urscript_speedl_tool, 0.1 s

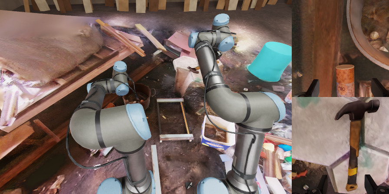R 464 572 866, 21 94 28, -44 -17 88, 60. L -249 764 700, -28 94 19, 78 34 -52, 80. Camera 946, -1 76 65, 100 2 0

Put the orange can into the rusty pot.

speedl(in_tool([0.000, 0.000, 0.000, 0.00, 0.00, 0.00]), a=5) # right
rq_move(79) # right
speedl(in_tool([-0.030, -0.012, 0.014, 0.00, 0.00, 0.00]), a=5) # left
rq_move(22) # left
